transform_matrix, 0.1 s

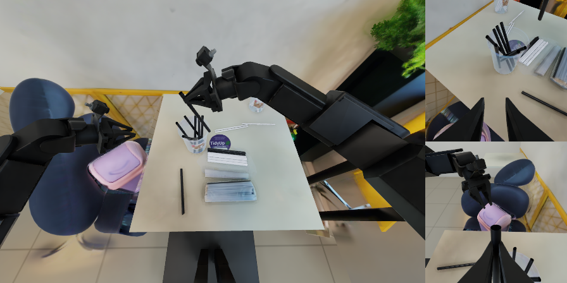R 513 88 381, -4 93 -37, 100 4 0, 6. L 470 291 270, 48 -62 -62, -79 -61 -1, 25. Base. Camera 219 25 654, 50 -2 -87, 0 -100 3
right matrix: -0.011 0.999 -0.041 0.513 0.365 0.042 0.930 0.088 0.931 -0.004 -0.365 0.381; gripper: 0.006
left matrix: 0.372 -0.794 0.481 0.470 -0.493 -0.608 -0.622 0.291 0.786 -0.006 -0.618 0.270; gripper: 0.025
base: 0.000 0.000 0.000

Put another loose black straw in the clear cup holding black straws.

right matrix: -0.002 0.999 -0.037 0.522 0.281 0.036 0.959 0.096 0.960 -0.008 -0.281 0.382; gripper: 0.000
left matrix: 0.372 -0.794 0.481 0.470 -0.494 -0.608 -0.622 0.292 0.786 -0.006 -0.618 0.270; gripper: 0.026
